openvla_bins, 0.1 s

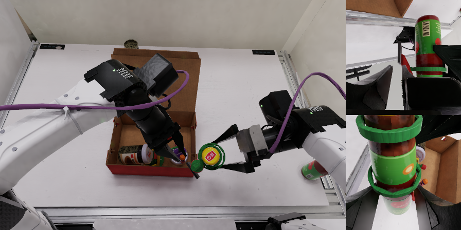R 100 102 528, -95 27 13, -24 -94 24, 52. L 13 92 516, 45 58 69, 81 -59 -3, 19. Camera 702, 4 -51 -86

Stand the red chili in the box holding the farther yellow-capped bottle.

128 128 128 128 128 128 30 128 128 128 128 128 128 53
